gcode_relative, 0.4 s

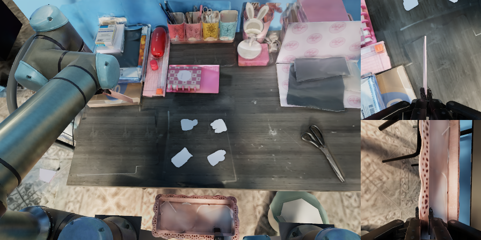R 43 -32 -56, 74 5 -67, 67 0 74, 11. L 465 339 191, 1 -10 -100, -94 34 -4, 2. Camera 17 -2 863, 44 11 -89, 5 -99 -10

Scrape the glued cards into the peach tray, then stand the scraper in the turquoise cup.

T1 G91 G1 X30.7 Y2.4 Z-1.7 A0.0 B0.0 C0.0 S0.0
T2 G91 G1 X0.0 Y0.0 Z0.0 A0.0 B0.0 C0.0 S0.4
